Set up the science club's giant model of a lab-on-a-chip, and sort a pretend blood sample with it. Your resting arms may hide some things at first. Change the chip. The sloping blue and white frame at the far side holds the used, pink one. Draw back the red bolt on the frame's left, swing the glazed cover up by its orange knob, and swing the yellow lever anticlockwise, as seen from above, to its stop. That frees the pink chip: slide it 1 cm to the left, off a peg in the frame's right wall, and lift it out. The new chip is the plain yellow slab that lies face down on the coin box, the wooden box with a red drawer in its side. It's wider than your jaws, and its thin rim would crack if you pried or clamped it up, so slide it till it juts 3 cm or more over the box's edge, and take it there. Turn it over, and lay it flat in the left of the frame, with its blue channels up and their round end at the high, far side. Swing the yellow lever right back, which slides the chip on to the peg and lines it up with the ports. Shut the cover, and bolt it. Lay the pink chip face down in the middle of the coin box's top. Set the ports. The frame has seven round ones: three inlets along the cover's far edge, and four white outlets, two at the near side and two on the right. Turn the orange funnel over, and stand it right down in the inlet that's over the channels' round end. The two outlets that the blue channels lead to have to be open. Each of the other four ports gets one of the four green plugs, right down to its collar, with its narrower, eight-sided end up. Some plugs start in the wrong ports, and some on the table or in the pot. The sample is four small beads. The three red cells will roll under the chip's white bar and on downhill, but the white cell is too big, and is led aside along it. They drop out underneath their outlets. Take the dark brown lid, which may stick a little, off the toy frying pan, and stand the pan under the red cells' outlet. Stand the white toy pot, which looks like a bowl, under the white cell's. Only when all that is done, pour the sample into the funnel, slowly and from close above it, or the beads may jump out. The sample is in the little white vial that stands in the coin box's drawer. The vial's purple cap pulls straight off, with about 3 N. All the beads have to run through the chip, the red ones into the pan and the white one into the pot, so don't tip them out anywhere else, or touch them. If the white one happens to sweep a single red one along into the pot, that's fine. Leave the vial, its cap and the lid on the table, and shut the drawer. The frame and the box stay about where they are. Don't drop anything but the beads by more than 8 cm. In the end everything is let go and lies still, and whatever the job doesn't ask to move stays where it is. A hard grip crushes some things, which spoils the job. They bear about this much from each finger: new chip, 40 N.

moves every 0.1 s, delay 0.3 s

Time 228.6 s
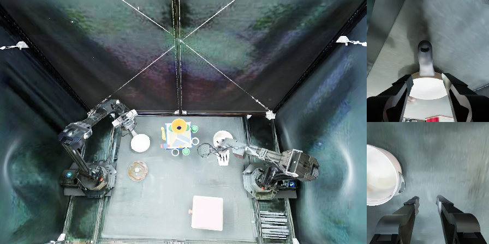C566 R548788322500600499498499400025 L416800368525590465581500558044

L504517489
L504515490
L502512491
L501509492
L501508492
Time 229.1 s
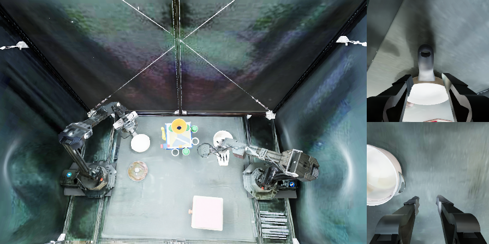C566 R548788322500600499498499400025 L417804367525591467580499560044

L501507493
L501508493
L500505495
L500505495
L500504496
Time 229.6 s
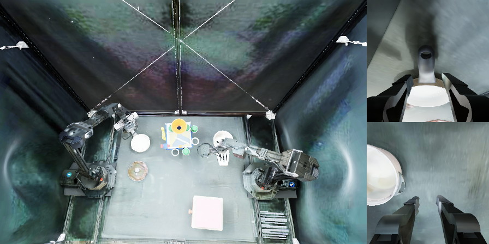C566 R548788322500600499498499400025 L417805366525591466580500560044

L500504496
L500504496
L500504497
L500504496
L500503496
L500504496
L500504496
L500503496
L501503497
L500503496
L501503497
L501503497
L500503496
L501503497
L501503497
L500503496
L500503496
L501503497499500500460
L501503497499500500460
L500504496499500500470
L500503496499501501477
L499503496499501501477
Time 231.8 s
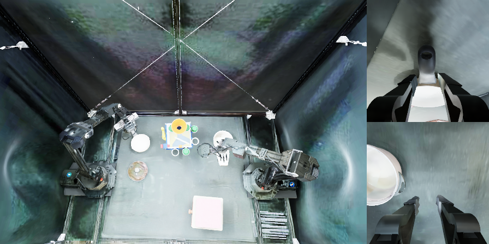C566 R548788322500600499498499400025 L417805366525591466580500560023

L500503497499501501477
L500499497
L499495497
L499488498
L500481501
L502477498501496500490
L504477494502493500490
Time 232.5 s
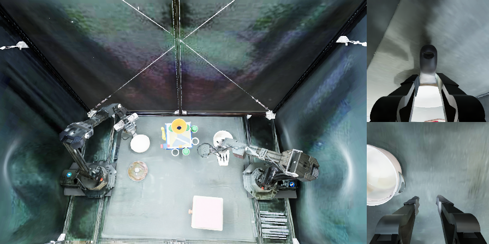C566 R548788322500600499498499400025 L417805365524590464581502559023

L511484481501486500490
L515490468500480500490
L521496455501472500490
L524500448501468501490
L524503444501465501490
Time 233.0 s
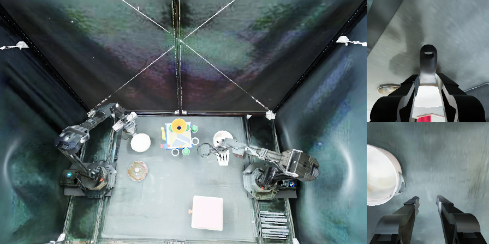C566 R548788322500600499498499400025 L419797360529590469570502571023

L523504443501464501490
L520505447501466501490
L517506449500468501490
L514506457501472501490
L512505462502476501490
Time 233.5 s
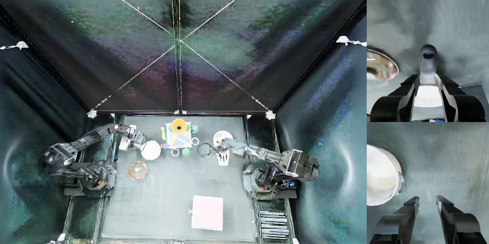C566 R548788322500600499498499400025 L430797337539591489522502597023

L510505469502480501490
L510505473502484501490
L509504476503485502490
L508503477503486502490
L508504478503488501490
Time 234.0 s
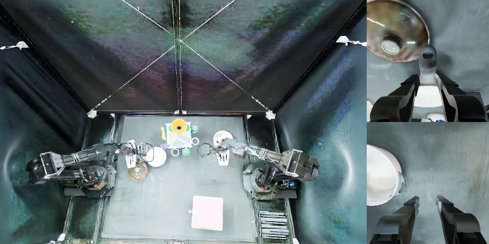C566 R548788322500600499498499400025 L436798320540592504481504598023

L509503479503487501490
L512503482504488501490
L516504485504490501490
L522503494503494500490
L526503501503496500490
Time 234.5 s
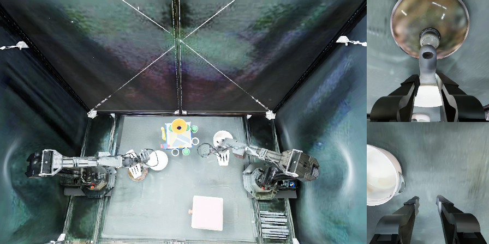C566 R548788322500600499498499400025 L439799310536592515456503590023

L529505510502498500490
L532505514
L533504517
L532504519
L530504517
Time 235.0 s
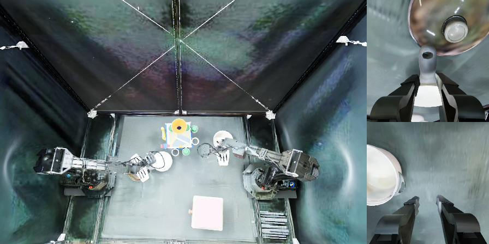C566 R548788322500600499498499400025 L449800310534592519450500587023

L529505516501500498490
L524506513
L519506511
L515506509
L513507508
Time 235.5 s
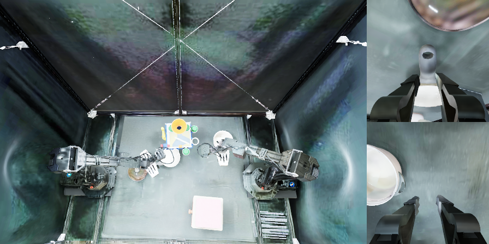C566 R548788322500600499498499400025 L459802316534592520449501586023

L511506507
L510506505500501500490
L508503504
L506502504
L504502504
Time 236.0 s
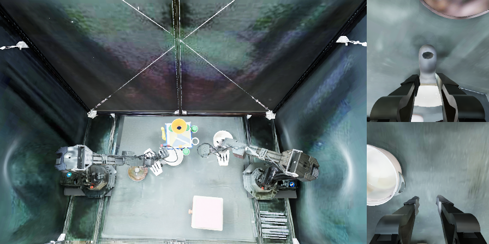C566 R548788322500600499498499400025 L463805318535592520450501586023

L503501503
L503502503
L503502503
L503501503
L503501503
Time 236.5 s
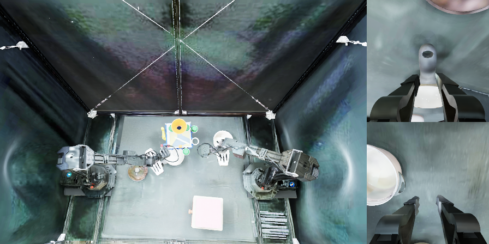C566 R548788322501600499498499400025 L464805318535592519450501586023

L502502503
L503501503
L503501503
L502502502
L501501502
L501500502
L501501502
L501501502
L501501502
L501501502
L501500502
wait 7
R503498506500500500519 L500500501500500500518
R506494512500500500519 L500500501500500500518
R512495523500500500511 L500500500500500500515
R516497530 L501499498
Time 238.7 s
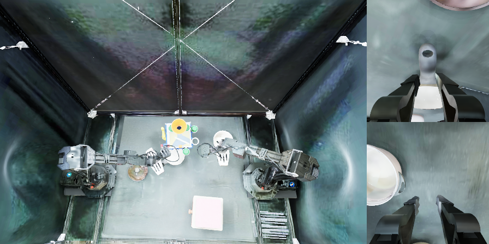C566 R548788322501600499499499400032 L464805319535592519450500587025

R515506532 L499494497
R514514529 L496489496
R510522520 L494480492
R508525512 L493472489499501498500
R504524504 L497471480498505494500
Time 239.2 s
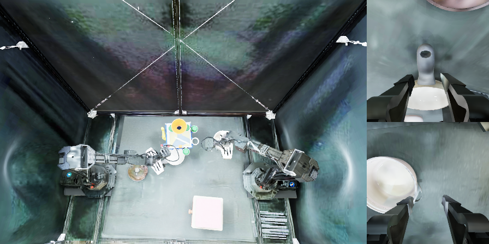C566 R554790333500600499499499400043 L464805319533592520450500586039

R502523501 L502474472497508491500
R502522499 L513480457495513484500
R501520500 L522484447494518479500
R502517499 L530486437494520474500
R502515499 L534486432495521472500
